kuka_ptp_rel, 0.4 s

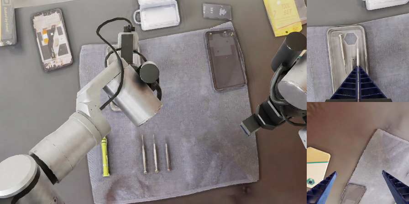R joints -41 -58 37 -100 -68 91 107, 338 -262 105, -13 1 -99, -40 91 6, 103. L joints -63 14 -59 -54 36 61 40, 502 19 21, 41 -6 -91, -13 -99 0, 5. Camera 155 20 1117, 25 -4 -97, -15 -99 0

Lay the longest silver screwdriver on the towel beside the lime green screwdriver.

R: GRIP(103.0)
L: PTP_REL {A1 4.62, A2 10.83, A3 -0.36, A4 -28.90, A5 -2.83, A6 14.58, A7 -11.40}
L: GRIP(0.0)
